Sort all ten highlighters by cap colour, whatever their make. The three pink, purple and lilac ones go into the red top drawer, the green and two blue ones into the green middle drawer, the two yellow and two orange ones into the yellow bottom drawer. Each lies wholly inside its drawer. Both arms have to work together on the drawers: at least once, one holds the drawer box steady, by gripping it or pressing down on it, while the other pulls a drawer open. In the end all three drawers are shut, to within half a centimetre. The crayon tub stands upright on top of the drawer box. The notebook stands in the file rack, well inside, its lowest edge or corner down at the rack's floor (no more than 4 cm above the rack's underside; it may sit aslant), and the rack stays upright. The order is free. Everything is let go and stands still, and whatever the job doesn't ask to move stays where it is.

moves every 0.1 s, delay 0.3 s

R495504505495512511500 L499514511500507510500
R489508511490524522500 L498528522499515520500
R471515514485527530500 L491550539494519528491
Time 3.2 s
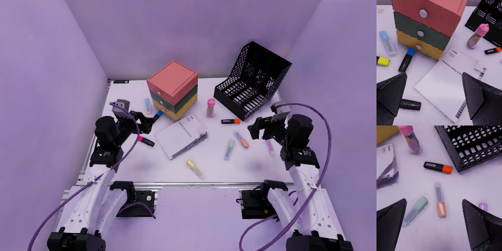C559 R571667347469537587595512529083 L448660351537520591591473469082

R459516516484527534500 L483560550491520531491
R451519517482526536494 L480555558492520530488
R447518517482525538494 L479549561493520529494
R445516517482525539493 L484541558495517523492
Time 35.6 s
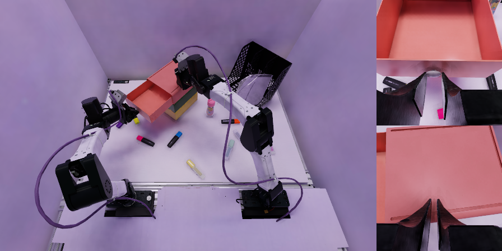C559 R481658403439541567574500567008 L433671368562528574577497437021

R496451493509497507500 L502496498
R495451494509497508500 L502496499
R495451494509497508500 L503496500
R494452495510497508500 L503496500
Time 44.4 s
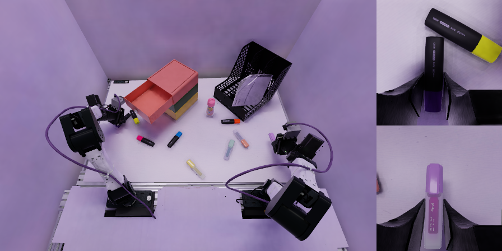C559 R602702341490554583599501511025 L399716382536576554586495450027

R504489505503499498490 L488456497504500504490
R502492504503499498490 L491471497503500504490
R501496502 L492478498502500503490
R501498501 L491478500504500504490
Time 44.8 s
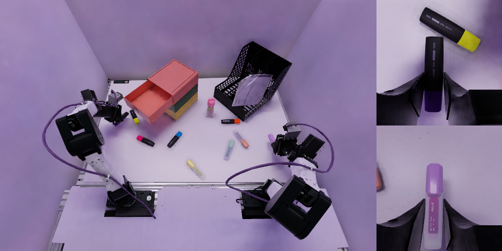C559 R603701341489554584599502512025 L398705380536577553586494450027

R501498501 L490477502504500504490
R501499501 L490478503505500504490
R501499501 L492481504504500504490
L495488502503500503490
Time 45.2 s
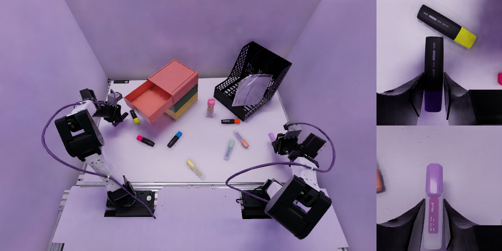C559 R602701342488553584599501513025 L398705379537578551586492450027

L499498500
L501504499
L501505499
L501505499
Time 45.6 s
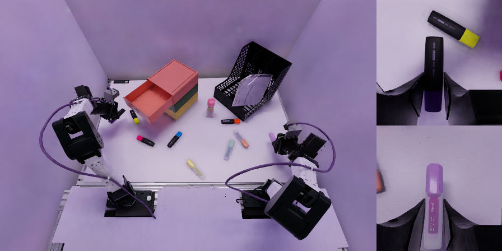C559 R603700342488553584599501513025 L396698380534576555586498449027

L501505499
L501505499
R500502499 L501505499
R500502499 L501505499
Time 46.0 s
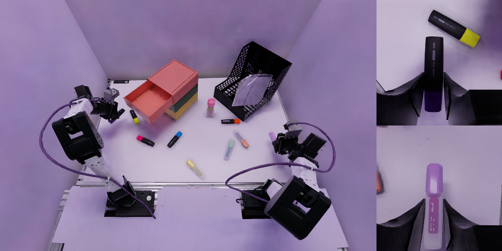C559 R603700342489552585599500513025 L396698380534577555586498450027

R500502499 L501505499
R500502499 L501504499
R500502499 L492492489496496500490
R500502499 L483479479493492501490
R500502499 L474458465487481500490
R500502499 L468435457485472500490
R500502499 L484415462487461503490
R500502499 L503408467489454505490
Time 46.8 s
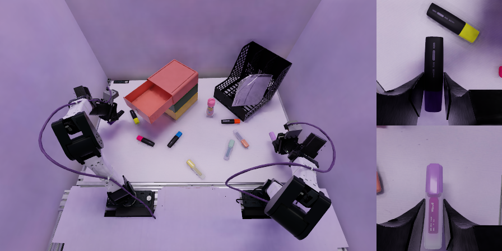C559 R603700342489552585599500513025 L393698375531580551589494454027

R500502499 L529415479493450505490
R499502499 L545423492497448505490
R499502499 L555431502501447505490
R499502499 L555435507504446505490
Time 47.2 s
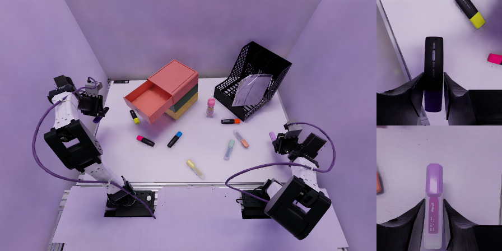C559 R603700342489552585599500513025 L389672368507586551599498489027

R499502499 L559444510508447503490
L562455512509448502490
L569486519510456497490
L573507526512463495490
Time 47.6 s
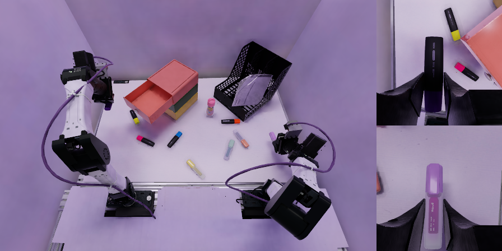C559 R603700342489552585599500513025 L411650372483583553596503527027

L570528527512474496490
L565533531514482497490
L540542527512490499490
L519549525509495500490
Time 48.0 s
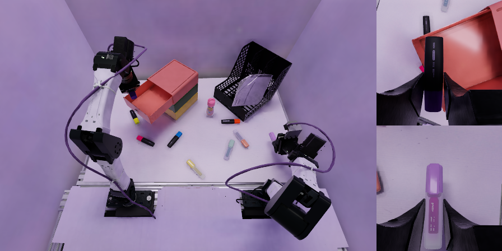C559 R603700342489552585599500513025 L437649380471580552585497552027

L501547519506496501490
L493533515507496501490
L492519512508496501490
L490515508507496501490
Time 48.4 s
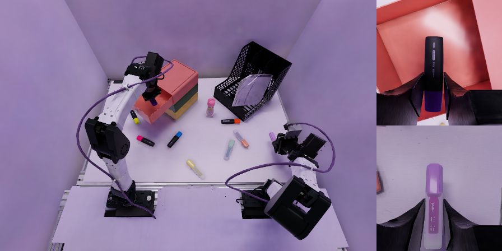C559 R603700342489552585599500513025 L449670382469581549584499554027

L490504504506496502516
L490502500503496502517
L490494499501496503516
L491487496501496503500
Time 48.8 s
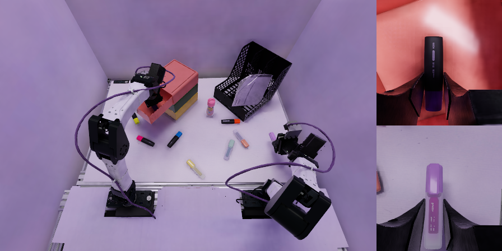C559 R603700342489552585599500513025 L448677383469580552584497555033

L491487496500496503500
L491487497501496503500
L492487500502496502500
L492489502503496502500
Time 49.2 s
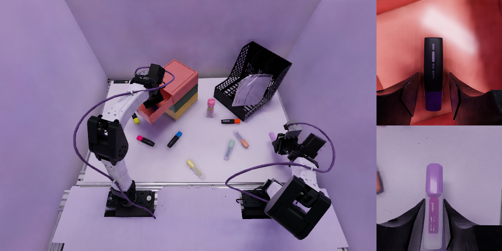C559 R603700342489552585599500513025 L448677382469580550584498555042

L493489502503496502500
L493488503504496502500
L494489503504497502500
L495493502503497502500
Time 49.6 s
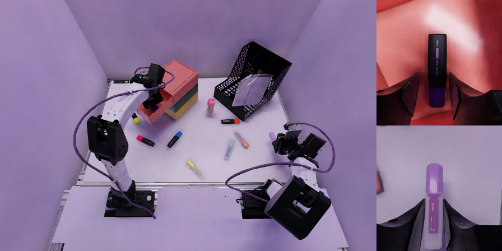C559 R603700342489552585599500513025 L447676382468581550583499555042

L496495501
L498496501
L500497500
hold
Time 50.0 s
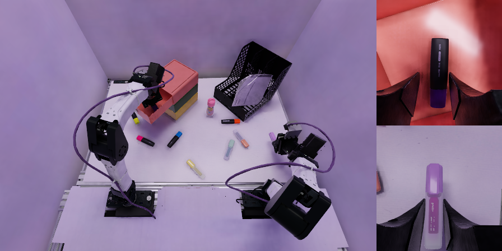C559 R603700342489552585599500513025 L446675382465579550582499557042

hold
hold
R489495503498504502490 L502481497
R478490506497509504490 L503464495
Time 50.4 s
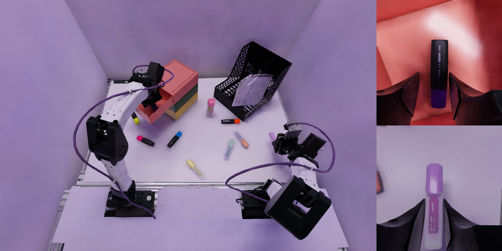C559 R603700342489552585599500513025 L446674383464579551581499558042

R458479513499507504490 L502444489501499500500
R446470516501505503490 L501438482500498501500
R438466519502502503490 L495451457498496503505
R437463522503501502490 L489464438496495505505
R436455526505499502490 L485481421497492507508
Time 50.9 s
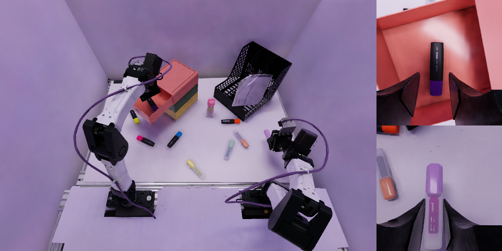C559 R590695346486551585599501515025 L446656383465575556580493559042

R436450529508498501490 L482480415501490507505
R434450529508497502490 L481498417507486508508
R431451529508496502490 L482515423512484508505
R429448530509495502490 L486545434511485510507
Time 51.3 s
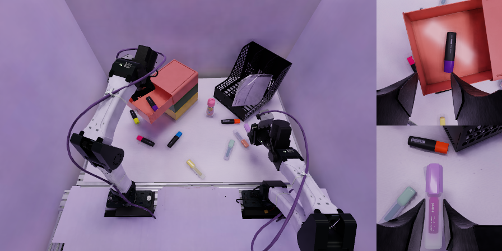C559 R564687350474551582596504529025 L442643364460572556577493564051

R427446530510494503490 L490560445512486511500
R425444530510494504490 L498572462514487509506
R424444530510493504490 L505578473516487506500
R423444529510493505490 L511583496514491506500
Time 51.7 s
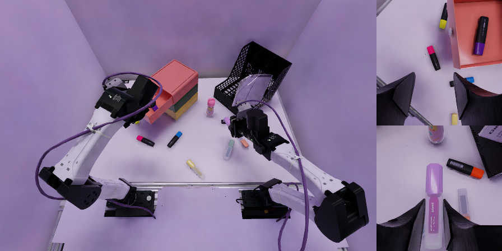C559 R539678355463551578591503542025 L438649339449563559570490571059

R423446528510493505490 L515585514512495507500
R423448526509492505490 L515580537508498509500
R422449525508492504490 L516575550504500510500
R421454523507490504490 L513564554504500507500
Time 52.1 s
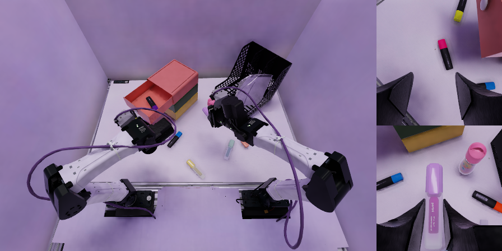C559 R514667362452546574585503553025 L439674332440553560565490575062

R420459521507489503490 L508559552504500505500
R420469519506487502490 L495550528499500507500
R418476517506485501490 L484543508494500509500
R418484517507485502490 L483529497493501509500
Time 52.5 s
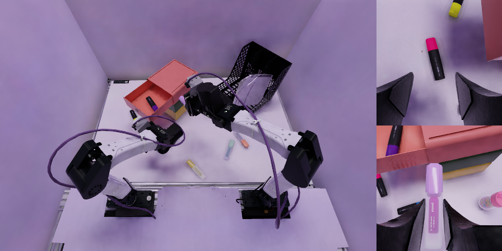C559 R487655369441539571578504562025 L443695346435547559563490577062

R419489518507486502490 L486519493494501508500
R435502519507490503490 L492512495495502507500
R450512521506494503490 L493511494495502507500
R470522518505497502490 L492511493494502507500
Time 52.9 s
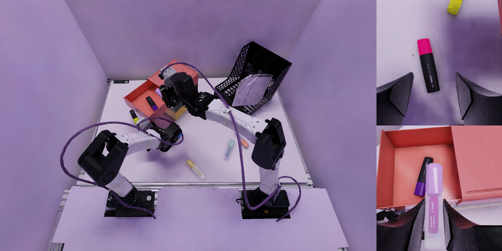C559 R458653377430534563568503573025 L440703349433547558562492578062

R476518518505499503490 L491511492494502507500
R481518515505499502490 L492510492494501507500
R483514514505499502490 L495507495496501505500
R488499510505500503518 L498503498498500503500
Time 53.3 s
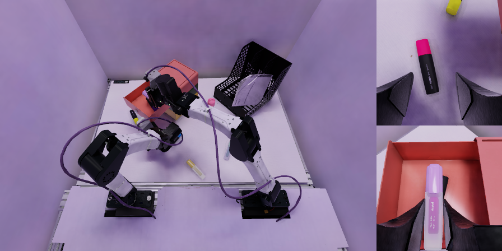C559 R449664381429535561566503575025 L440704349433546558563494577062

R493499505503500501518
R499491500502500501517
R503484498
R503485498
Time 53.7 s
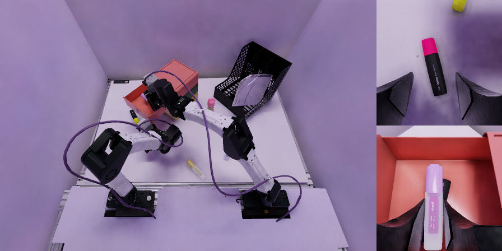C559 R446669384429534561566502575040 L438706347431545557564499577062

R502485498
R502485498
R502485498
R502485498
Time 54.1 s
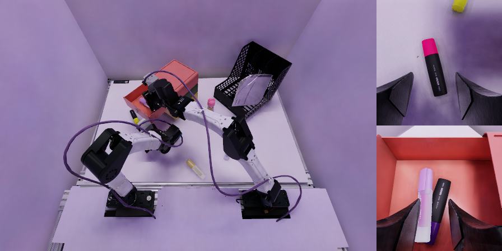C559 R446669384429534561566502575042 L438706347431545557564500577062

R502485498
R502486498
R502486498
R502486498
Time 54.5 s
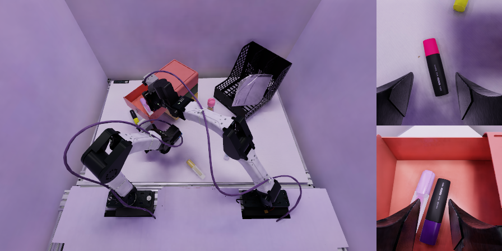C559 R446669384429534561566502575042 L438706347431545557564501577062

R502486498
R502487499
R500490500
R499497501
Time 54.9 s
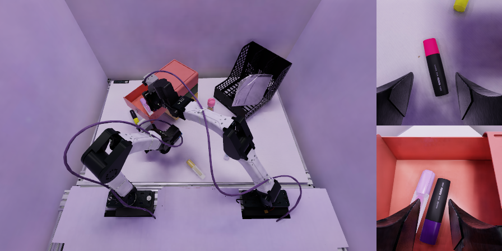C559 R446667383429534561566502576042 L438706347431545557563500577062

R498503501
R498504501
R499504502
R499504502
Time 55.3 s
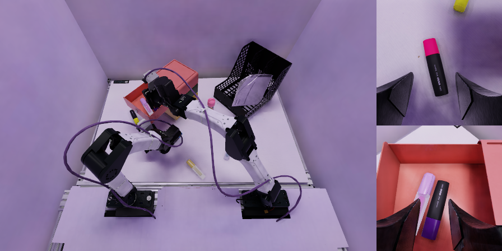C559 R447664383428533562565502576042 L438706347431545557563500577062

R499504502
R499504502
R499504502
R499504502
R499503502
R506488495 L500510507502501498500
R514473489 L501519515505502497500
R529456482500501499506 L497528514504503498500
R543438475501502499506 L490534509
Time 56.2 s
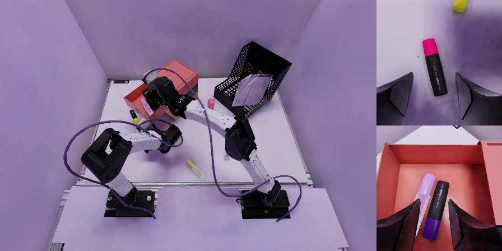C559 R447664383428532562566501576042 L438706348431545557563499577062

R563422478506507504521 L488529504499501501500
R577416485510513509517 L490523503499501501500
R589447496513524511520 L493514501498501501500
R595474512515535513509 L493511497
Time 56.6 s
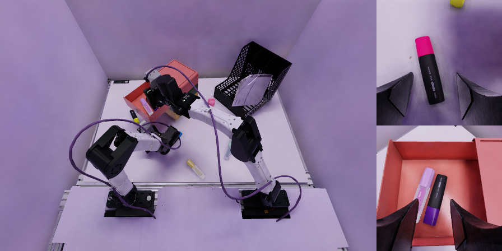C559 R457650376429531564567500574057 L436715350432544558564498577062

R590517521514542512507 L494511494497500499460
R581542525512545511500 L495511493496500499460
R572555524512544512500 L496512494496500498460
R569555521513544513500 L497512493496500498473
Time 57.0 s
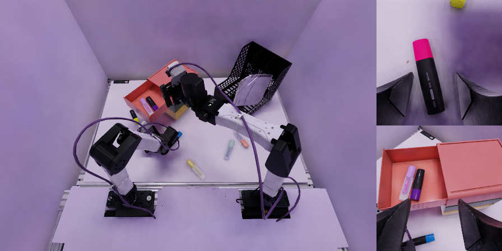C559 R481643374444519581582497557071 L435715352431542559565498576052

R567550519514543514500 L497512493496500498474
R565554518514543514500 L497512493496500498474
R563562516513541513500 L501495490496500498490
R563565514513540512500 L505477487496500498490
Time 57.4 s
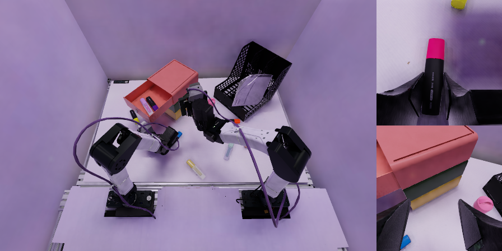C559 R501665379479509597598496521072 L435715352431541559564498576027

R553568514508532506500 L509460484496500498490
R543569513502524500500 L514443486498501498490
R528544508500514499500 L514450493
R517520506500508499500 L507466494
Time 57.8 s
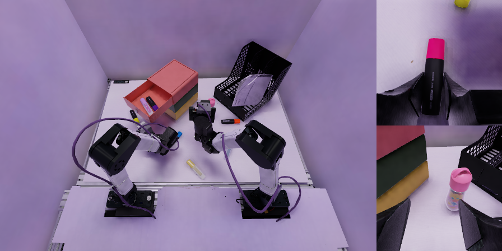C559 R516689383514500599599502486072 L434714348430545556563502577027

R508500505502504501500 L499484493
R505497505502503501500 L499490495
R505500505 L502489499
R504502505 L503489501
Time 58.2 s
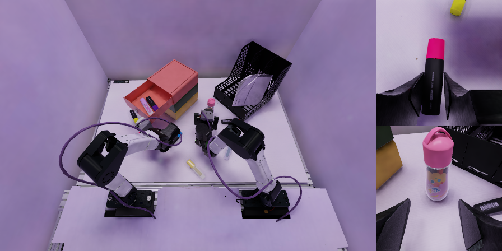C559 R522700384525500597597500475072 L438704347432546557564500577027

R504503504 L504489502
R503504503 L505489504503500500490
R502506501 L504490504503500500490
R500506500 L501493503
